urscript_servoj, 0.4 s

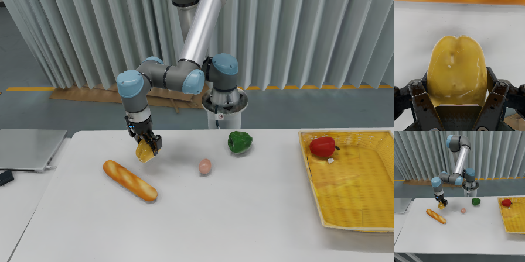R joints 105 -102 -106 -62 90 15, 550 7 74, 0 -1 -100, -1 -100 1, 70. Camera 969 579 824, -55 -45 -70, -58 81 -6
servoj([1.8289, -1.7718, -1.8491, -1.0858, 1.5740, 0.2631])
rq_move(55)

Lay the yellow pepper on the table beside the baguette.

servoj([1.8179, -1.7947, -1.8815, -1.0311, 1.5741, 0.2523])
rq_move(169)
